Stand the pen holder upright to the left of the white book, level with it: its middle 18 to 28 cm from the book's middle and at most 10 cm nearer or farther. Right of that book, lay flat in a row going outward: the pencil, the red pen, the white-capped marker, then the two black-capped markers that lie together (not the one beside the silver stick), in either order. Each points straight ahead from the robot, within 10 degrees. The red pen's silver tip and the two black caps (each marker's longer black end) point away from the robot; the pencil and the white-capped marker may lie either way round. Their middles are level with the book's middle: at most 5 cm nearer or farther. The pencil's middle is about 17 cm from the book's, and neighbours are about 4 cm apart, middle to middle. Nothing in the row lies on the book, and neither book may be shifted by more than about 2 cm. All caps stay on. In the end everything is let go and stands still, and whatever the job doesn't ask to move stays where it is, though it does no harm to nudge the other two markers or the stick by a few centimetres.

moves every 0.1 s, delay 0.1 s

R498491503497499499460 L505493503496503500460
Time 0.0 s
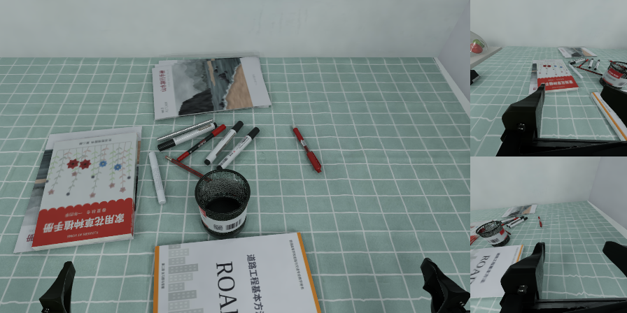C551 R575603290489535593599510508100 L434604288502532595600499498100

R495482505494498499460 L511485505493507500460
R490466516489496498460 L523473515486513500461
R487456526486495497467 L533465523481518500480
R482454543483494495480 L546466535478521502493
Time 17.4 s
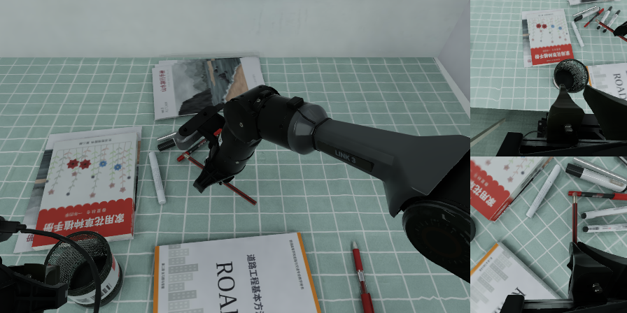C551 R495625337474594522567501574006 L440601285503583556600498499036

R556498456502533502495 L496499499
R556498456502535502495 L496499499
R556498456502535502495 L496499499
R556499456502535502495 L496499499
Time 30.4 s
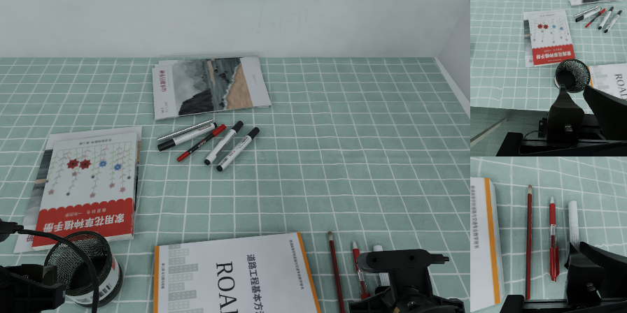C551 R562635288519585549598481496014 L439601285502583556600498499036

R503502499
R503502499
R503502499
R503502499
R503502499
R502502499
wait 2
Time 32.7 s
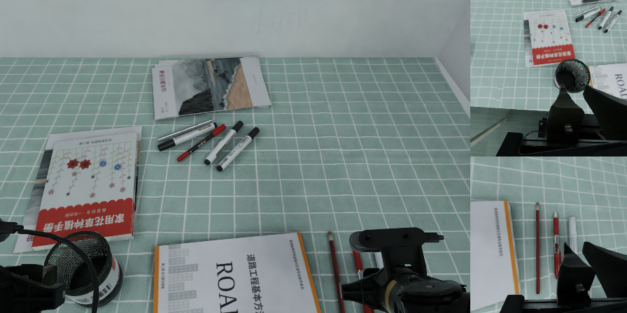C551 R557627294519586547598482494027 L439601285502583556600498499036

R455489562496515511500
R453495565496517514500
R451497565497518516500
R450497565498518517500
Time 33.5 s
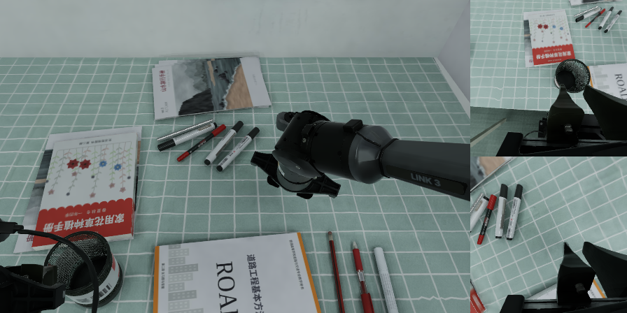C551 R524624337507592538590511457027 L439601285502583556600498499036

R456498563501514513500
R458499560501512511500
R469504547501508507500
R479507534500505504500
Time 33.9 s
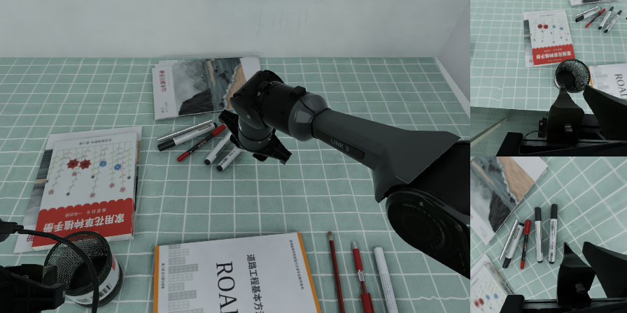C551 R509626358500592539580523445027 L439601285502583556600498499036

R491504518
R497499509
R500494504
R501492504
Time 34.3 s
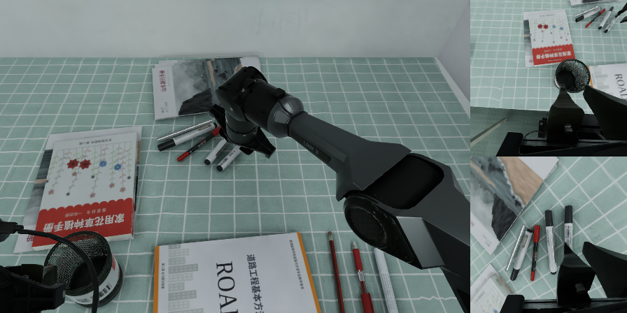C551 R505630363501593538578523442027 L439601285502583556600498499036

R501492503
R501492503
R501493503
R501493503
R501492503
R501493503
R501493503
R501492503
R501493503
R501493503
R501493503
R501493503
R501493503
R501493503
R500494502
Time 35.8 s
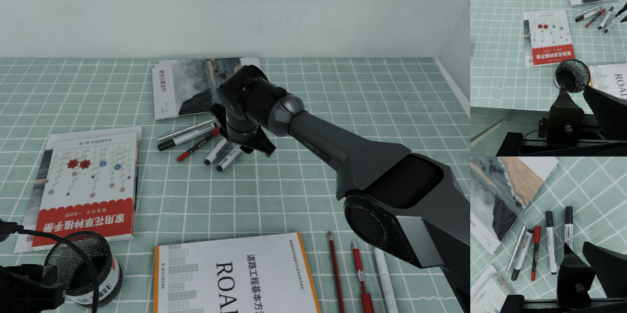C551 R505630364500593538578523442027 L439601285502583556600498499036

R500495501
R500495501
R500496500
R500496500
R500496501
R500496501
R499503503
R498510506
R498515508
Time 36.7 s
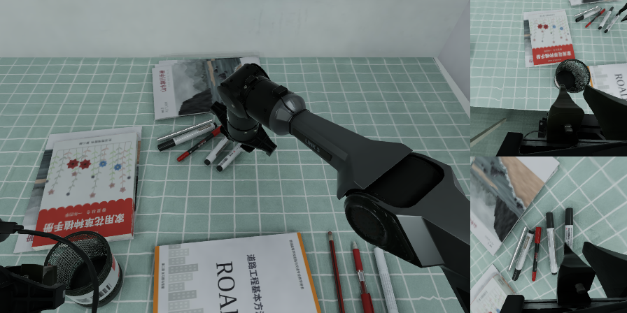C551 R505630365500593538578524442027 L439601285502583556600498499036

R498518508
R498514507
R497508506
R497503505
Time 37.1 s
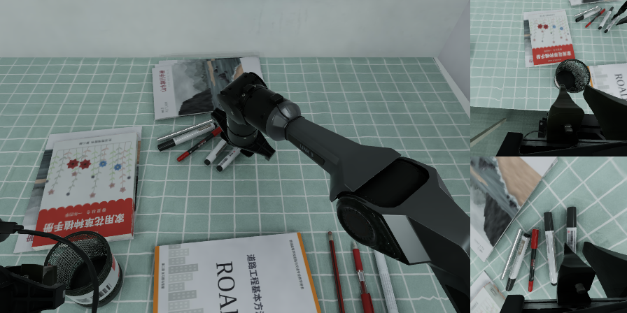C551 R505635366501593537578522441027 L439601285502583556600498499036

R496501504
R497500503501499501473
R497500503501499501473
R498500502501499501485
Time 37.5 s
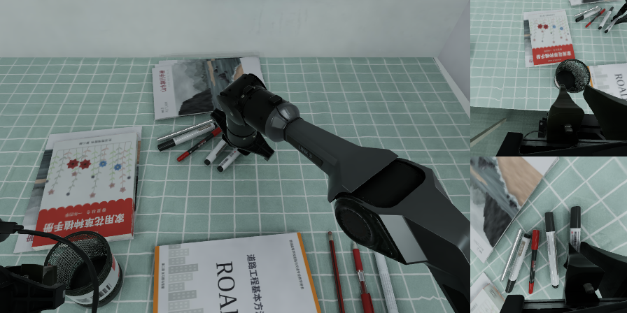C551 R505636366501593537578523441016 L439601285502583556600498499036

R498500502501500501486
R498500502501500501486
R499491499
R500482496
R508470486501498500490
R515460476500497499490
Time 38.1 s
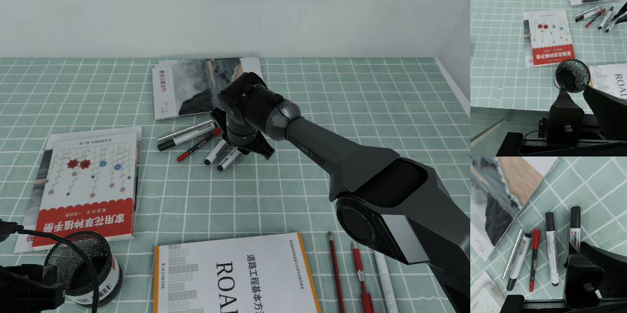C551 R505634365501593537578523442016 L439601285502583556600498499036

R530467462499493498490
R541478454499490497490
R550491449498487495490
R553497448498485494490
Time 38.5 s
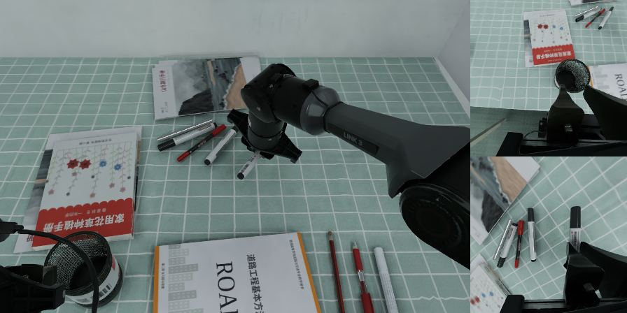C551 R517624352502594533583517447016 L439601285502583556600498499036

R554499448498483493490
R553499448498482492490
R553500448499482491490
R554500448499481491490
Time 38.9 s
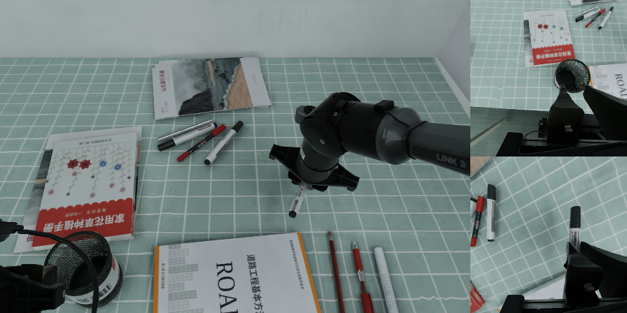C551 R536624332504596529592508461016 L439601285502583556600498499036

R555500449500481491490
R555500449500481491490
R554502449500483491490
R554504448501484491490
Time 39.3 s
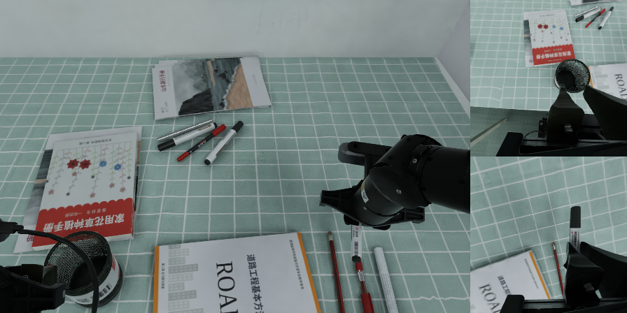C551 R555623313508596527598497480016 L439601285502583556600498499036

R548510452501487493490
R542516457501489494490
R527525470502492497490
R514530481502495499490
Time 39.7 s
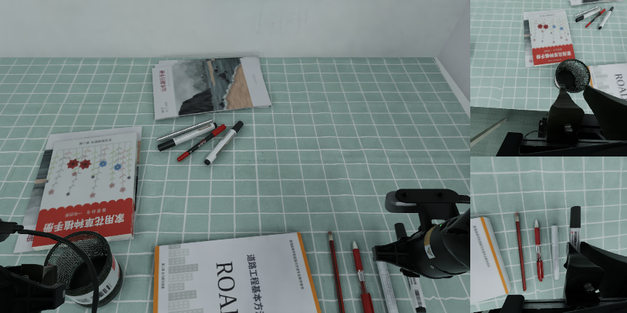C551 R571627296512596527599489493016 L439601285502583556600498499036

R504527491502497501490
R499523496
R498515498
R498508499
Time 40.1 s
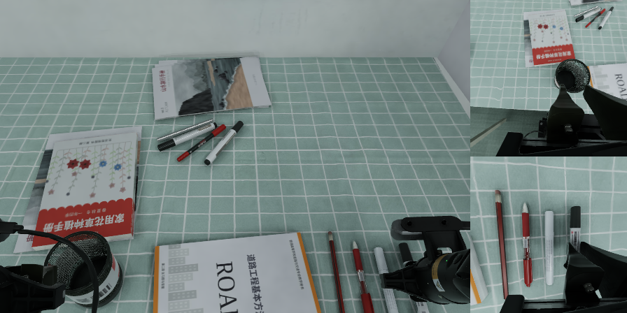C551 R574635293512595529599489496016 L439601285502583556600498499036

R498504499
R498503498
R499503498
R499503498
R499503498
R499503498
R499503498
R499503498
R499503498
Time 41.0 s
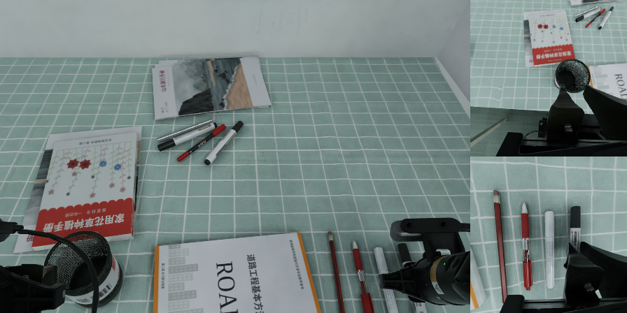C551 R574635293511595530599490495016 L439601285502583556600498499036

R499503498
R499502499
hold
hold
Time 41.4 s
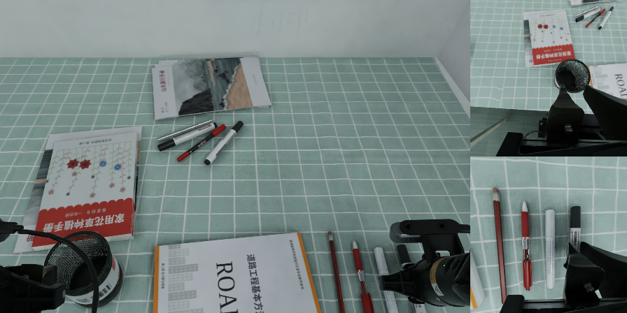C551 R574636293511595529599490496016 L439601285502583556600498499036

R499501499500500500514
R499501499500500500514
R500501499500500500511
hold
